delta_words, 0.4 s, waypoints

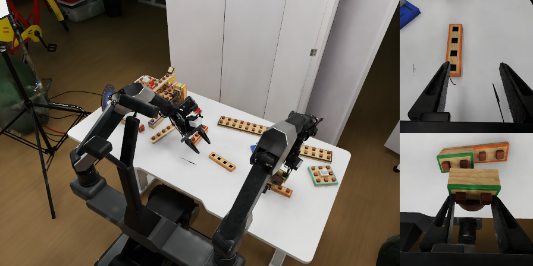R 299 908 742, -10 99 0, 79 8 -61, 45. L 8 957 917, 65 50 -58, -67 0 -75, 67. Camera 1042, 0 69 72, 100 0 0

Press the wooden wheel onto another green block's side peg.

R right 35 down 24 near 4 tipnear 3 ccw 5 tipright 2 close 45 L down 8 away 1 tipaway 0 open 1
